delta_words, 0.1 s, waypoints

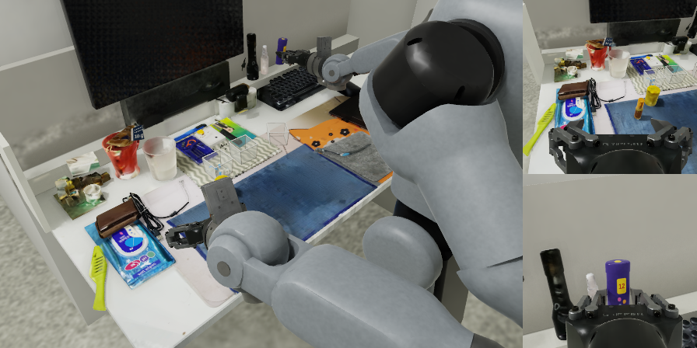R 75 607 1392, -54 16 83, 84 12 52, 36. L -117 561 532, -37 57 73, 88 -3 47, 102. Camera 750, 0 65 76, 100 0 0

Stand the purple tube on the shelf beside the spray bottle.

R right 6 down 6 away 5 tipaway 4 ccw 3 tipright 3 close 36
